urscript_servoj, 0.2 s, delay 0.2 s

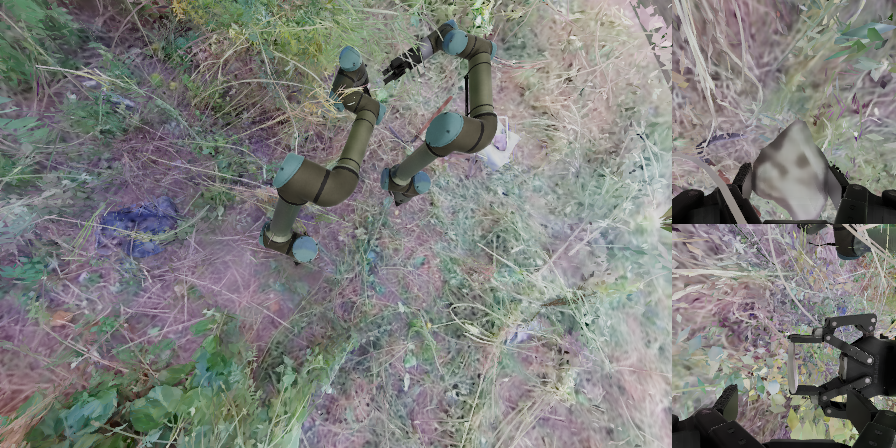R joints 55 -83 86 -56 -47 -50, 511 -326 360, 3 82 -57, -1 57 82, 87. L joints 38 -64 75 -130 -111 33, 509 -240 312, 0 -57 -82, 100 0 0, 65. Camera 64 443 1243, -3 -26 -97, -48 -84 24
servoj([0.9566, -1.4458, 1.5030, -0.9735, -0.8244, -0.8695]) # right
rq_move(0) # right
servoj([0.6658, -1.1188, 1.3071, -2.2676, -1.9416, 0.5842]) # left
rq_move(67) # left

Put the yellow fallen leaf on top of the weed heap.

servoj([0.9908, -1.4482, 1.5112, -0.9780, -0.8198, -0.8372]) # right
rq_move(115) # left
